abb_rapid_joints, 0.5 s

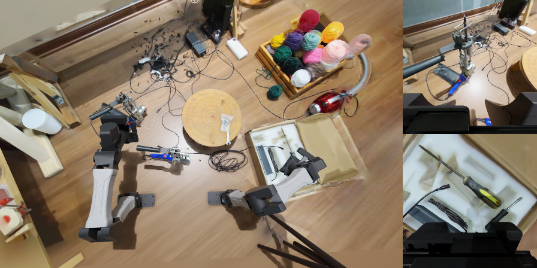R joints -66 97 81 -58 -6 -26, 134 -556 125, 21 -20 -96, -63 -78 3, 30. L joints 0 72 70 -41 0 -1, 334 250 230, 74 0 -67, 1 -100 1, 73. Camera 107 -33 1079, 25 -8 -97, -2 -100 8
T_ROB_R: MoveAbsJ [-65.9,97.2,80.8,-57.8,-5.9,-26.3], vmax, fine, tool0;
T_ROB_R: g_MoveTo 30.1;
T_ROB_L: MoveAbsJ [0.0,71.6,70.5,-41.2,-0.2,-0.8], vmax, fine, tool0;
T_ROB_L: g_MoveTo 73.3;

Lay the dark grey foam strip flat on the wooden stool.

T_ROB_R: MoveAbsJ [-51.7,96.9,83.5,-70.1,-6.9,-55.4], vmax, fine, tool0;
T_ROB_R: g_MoveTo 50.2;
